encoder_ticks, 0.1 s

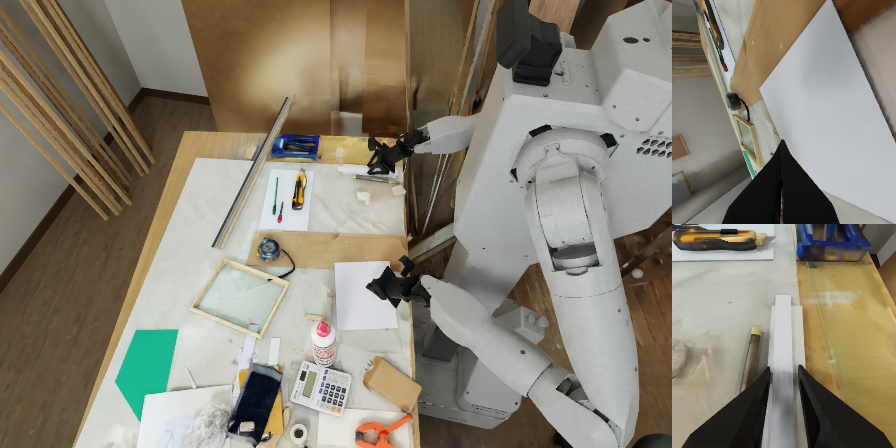R joints 33 -36 1 112 -35 -31 -8, 403 -339 16, 69 8 -71, 13 -99 1, 33. L joints -34 40 -22 -126 -70 18 30, 322 158 64, 70 -25 -67, -63 23 -74, 0. Camera 293 750 1195, 12 -57 -82, -98 -22 0
2419,1644,2064,3325,1650,1696,1954,33,1658,2499,1800,609,1254,2257,2384,0

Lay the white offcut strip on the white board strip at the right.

2419,1645,2062,3327,1645,1699,1958,37,1661,2499,1800,607,1254,2258,2390,0
